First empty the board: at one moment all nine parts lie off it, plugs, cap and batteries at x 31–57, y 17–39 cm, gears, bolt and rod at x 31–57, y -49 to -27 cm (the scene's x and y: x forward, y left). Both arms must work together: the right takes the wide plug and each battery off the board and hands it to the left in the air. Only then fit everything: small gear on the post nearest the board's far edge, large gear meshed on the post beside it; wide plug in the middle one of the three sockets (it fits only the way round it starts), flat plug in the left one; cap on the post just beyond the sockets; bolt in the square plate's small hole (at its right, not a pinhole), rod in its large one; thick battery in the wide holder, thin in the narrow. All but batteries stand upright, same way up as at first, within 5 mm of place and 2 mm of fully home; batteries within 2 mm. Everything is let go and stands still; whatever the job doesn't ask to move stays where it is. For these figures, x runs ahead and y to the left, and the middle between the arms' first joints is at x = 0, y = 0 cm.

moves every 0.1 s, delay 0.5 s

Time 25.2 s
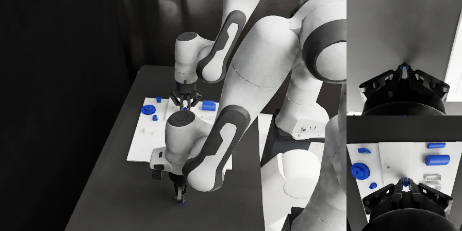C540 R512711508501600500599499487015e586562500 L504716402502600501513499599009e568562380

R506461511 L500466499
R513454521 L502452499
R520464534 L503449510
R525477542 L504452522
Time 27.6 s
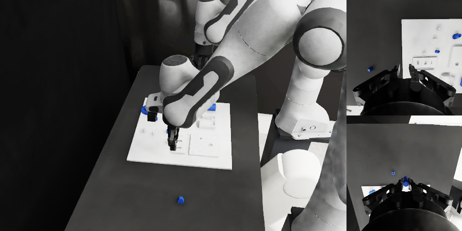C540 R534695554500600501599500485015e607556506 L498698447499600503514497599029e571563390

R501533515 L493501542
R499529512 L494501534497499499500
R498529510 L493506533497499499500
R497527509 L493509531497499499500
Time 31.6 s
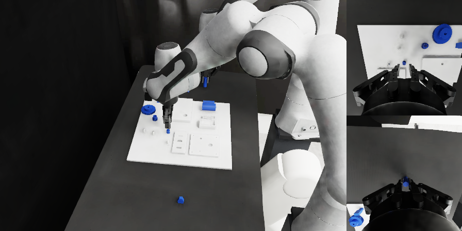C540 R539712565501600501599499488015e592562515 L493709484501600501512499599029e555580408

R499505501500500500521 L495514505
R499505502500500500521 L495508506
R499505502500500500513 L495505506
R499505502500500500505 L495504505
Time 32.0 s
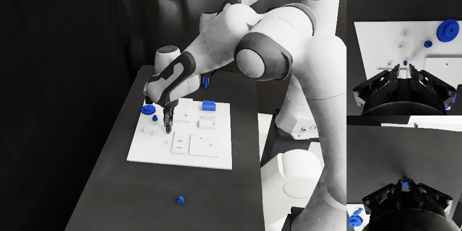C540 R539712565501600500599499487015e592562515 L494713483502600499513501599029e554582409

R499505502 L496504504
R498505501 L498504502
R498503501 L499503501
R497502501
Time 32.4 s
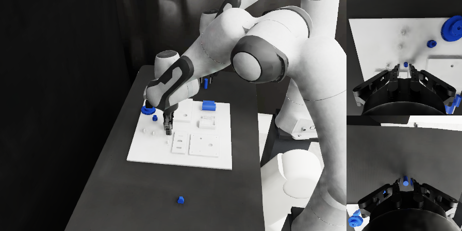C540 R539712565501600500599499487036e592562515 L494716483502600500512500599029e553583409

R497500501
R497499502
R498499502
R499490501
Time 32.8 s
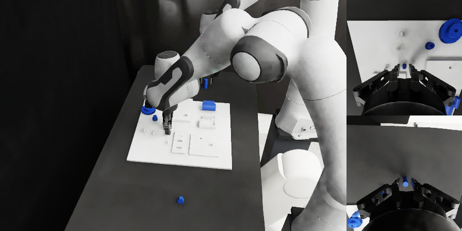C540 R540713565501600500599499487036e591563516 L493717484501600501512499599029e553584410

R500480500
R501467499
R503454498
R504453491500494499508
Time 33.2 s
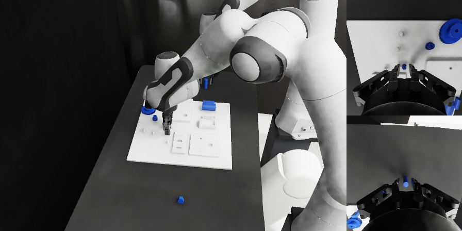C540 R539713565501600500599499487036e591563516 L493717484500600501512499599029e552584410

R505456484500490499508
R507469477500483499505
R509481473500478498500
R511490470500474498500
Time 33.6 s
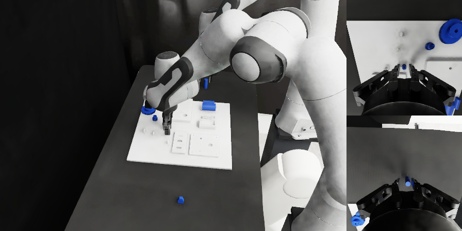C540 R538709566500600500599500488036e594561514 L493717484500600501512499599029e552584410

R511495469500473498500
R510496468501472498500
R509496468501472498500
R508496469501472499500
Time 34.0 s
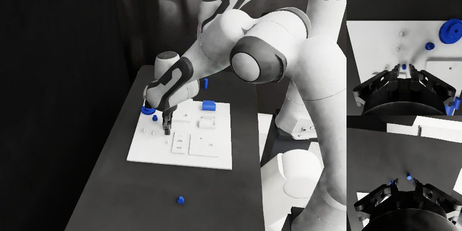C540 R536699563499600500600501504044e602558510 L493717484500600501512499599029e552584410

R508496469501472499500
R508496470501472500500
R508496470501472500500
R507496471501472500500
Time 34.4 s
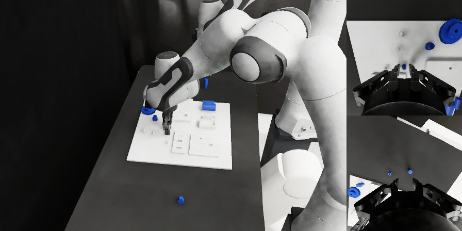C540 R536699557500600500596500527044e604557508 L493717484500600501512499599029e552584410

R507496471502472500500
R507496471502471501500
R507496471502471501500
R507497472502472501500
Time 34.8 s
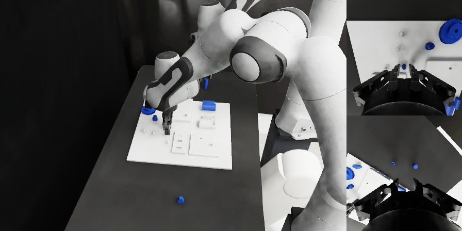C540 R535699550501600499585500553044e606556506 L493717484500600501512499599029e552584410

R507497473502472500500
R507498474501472500500
R507498475501472500500
R507499477501472501500
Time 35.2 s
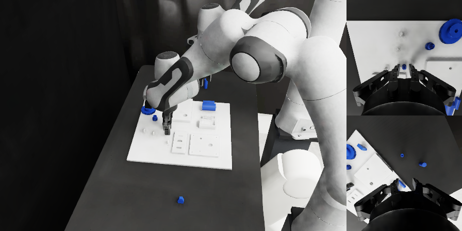C540 R535699543501600500567500574044e607556504 L493717484500600501512499599029e552584410

R507500477501472501500
R507503475501474501500
R507504474501478501500
R507504476501484501500
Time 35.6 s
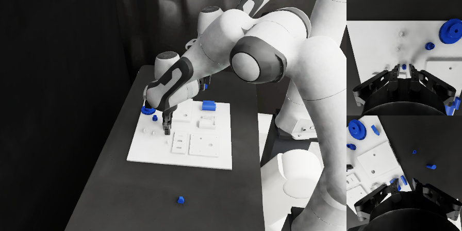C540 R534700537501600500544500590044e608556503 L493717484500600501512499599029e552584410

R507506479501490500500
R507507483501494500500
R506508486501496500500
R506509488
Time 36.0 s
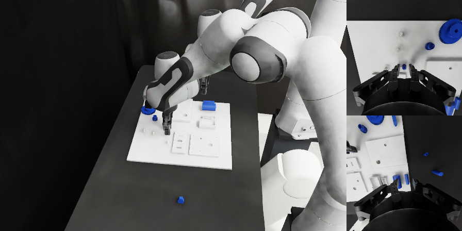C540 R533701531500600500520500598044e608555502 L493717484500600501512499599029e552584410

R506509489
R505510489
R505509488
R505508489
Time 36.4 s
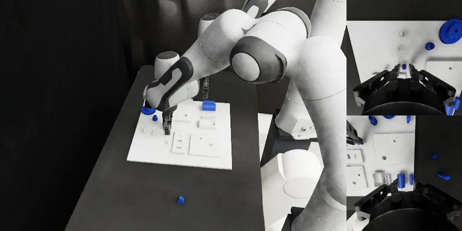C540 R533702527500600500512500599044e607556501 L493717484500600501512499599029e552584410

R505505491
R505503492
R505502493
R505501493
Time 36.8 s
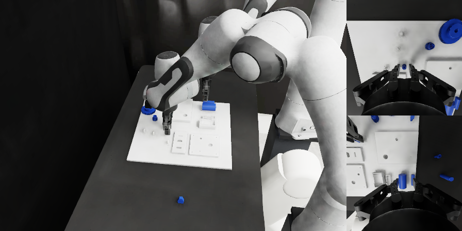C540 R533705525500600500511500599044e605556501 L493717484500600501512499599029e553584410

R505501493
R505501494
R504500496
R503499499
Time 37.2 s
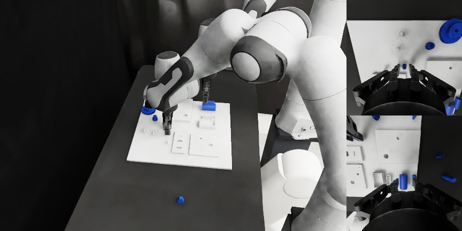C540 R533706525500600501510499600044e604556501 L493717484501600501512499599029e553584410

R501498502
R501497503
R500497502
R500497501
hold
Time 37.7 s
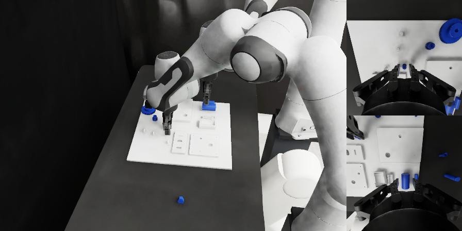C540 R534707522500600501511499599044e604556501 L493717484501600501512499599029e553584410

hold
hold
hold
hold
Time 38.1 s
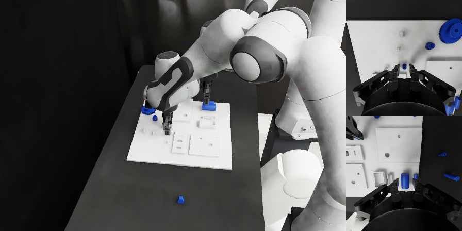C540 R534706523500600501511499599044e605556501 L493717484501600501512499599029e553584410

hold
hold
R500507500 L500500500500500499471
R500513499 L500500500500500499471
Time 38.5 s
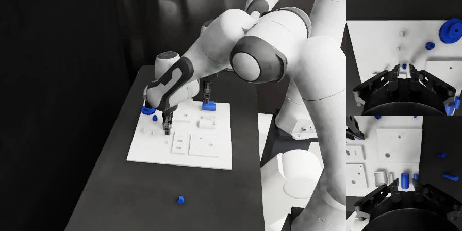C540 R534706523500600501511499599044e605556501 L493717484501600501512499599029e553584410

R500520499 L500500500500500499475
R498525499 L499500501500500500483
R497529499 L499500501500500500488
R496530499 L499500501500500500488
R495524499 L499488501500500500488
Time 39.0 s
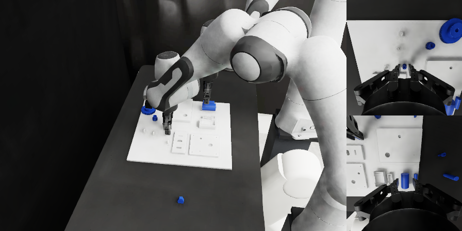C540 R535706523500600501511499599044e604556501 L493717483501600500512499599017e553584410

R494517499 L499476501
R493511499 L500463497
R491507499 L501454493
R491505499 L504452489
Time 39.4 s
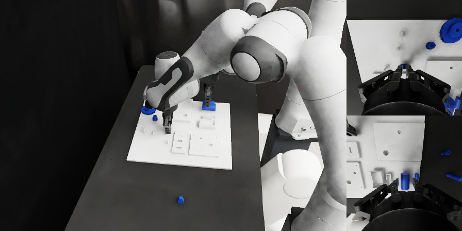C540 R536711523501600501511498599044e600557502 L493717483501600500512499599012e553583410

R492505499 L509465475
R495505500 L515479462
R497504501 L518491452
R499502502 L516497462
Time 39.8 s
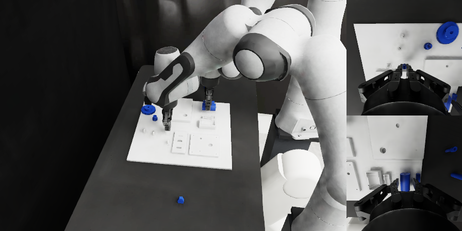C540 R536714522501600501511499599044e595559502 L492707483500600500512500599012e556579407

L515499463
L515500464504501500490
R501498501 L516500459504501500490
R501498501 L512499468504501501490
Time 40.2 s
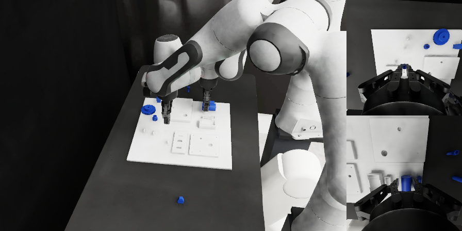C540 R534715522500600501511499599044e594559502 L493700475500600498511502599012e560573403

R501498501 L512498465503501501490
R501498501 L512497464503501502490
R501498501 L513498459503501502490
R501498500 L510498468504501502490
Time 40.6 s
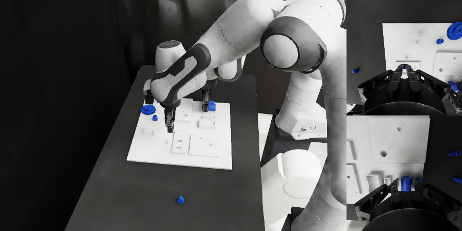C540 R534716522500600501510499599044e593560503 L497700463502600498511502599012e564569397

R501498500 L510498465504501502490
R501498500 L510497462504501502490
R501498499 L511497457503501502490
R501498499 L508497466503501502490
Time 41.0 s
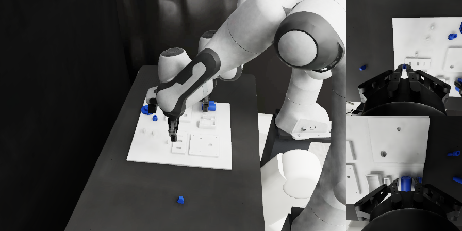C540 R534716523500600501511499599044e593560503 L500700452502600497512502599012e568565393

R502499499 L508496465503501502490
R502500499 L509496464503501502490
R503500499 L510497459503501502490
R503500499 L508497468503501503490
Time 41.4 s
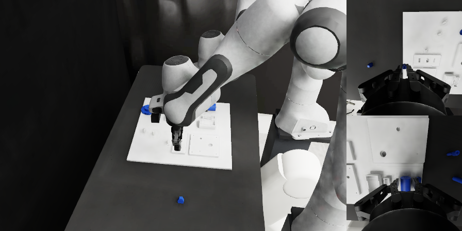C540 R534716523500600501511499599044e593560503 L502700441503600498512502599012e573562389

R503500499 L508497466504501503490
L508497464504501503490
L509497458503501503490
L506497467503500503490
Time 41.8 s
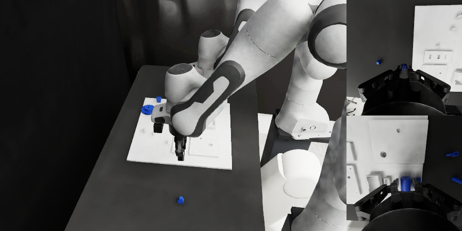C540 R534715523500600501511499599044e593560503 L505700430503600497512502599012e577559385

L506502467503500503490
L506508467503501503490
L506512468503501503490
L505519474503501503490
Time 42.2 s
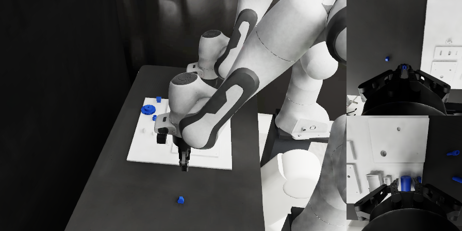C540 R534716522500600501511499599044e593560503 L508701418504600498512502599012e582558382

L502522482503501503490
L500524489503501503490
L497523494502501503490
L495522497502501502490
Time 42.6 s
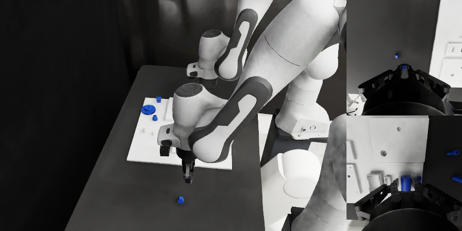C540 R534715522500600501511499599044e593559503 L511703408503600498512501599012e584557380

L493520498
L492518499
L491516499501501502490
L491515499501501503490
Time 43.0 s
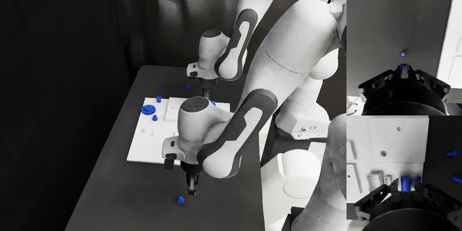C540 R534715522500600501511499599044e593559503 L513708402502600499512500599012e582557379

L490515499501501503490
L490515499501501503490
L491512499
L491509500
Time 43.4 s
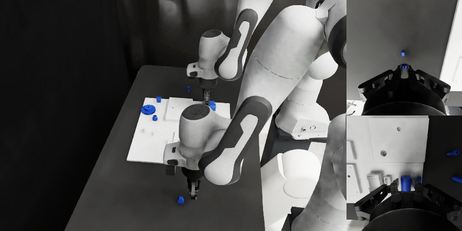C540 R534715522500600501511499599044e593559503 L514712402503600500511500599012e577559380

L490506500
L490505500
L490504500
L490504500
